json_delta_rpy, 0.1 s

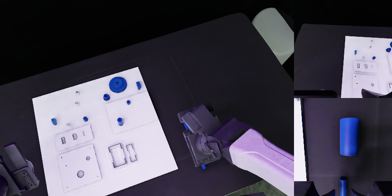R 222 -193 27, 20 -2 -98, -7 -100 1, 31. L 340 252 216, 74 1 -68, 1 -100 0, 74. Camera 157 10 761, 39 -16 -91, -40 -92 -1

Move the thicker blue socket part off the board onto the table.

{"right": {"position": {"x": 17.5, "y": 4.9, "z": 7.4}, "rotation": {"roll": 0.0, "pitch": -1.1, "yaw": 0.1}, "grip": 0.41}}
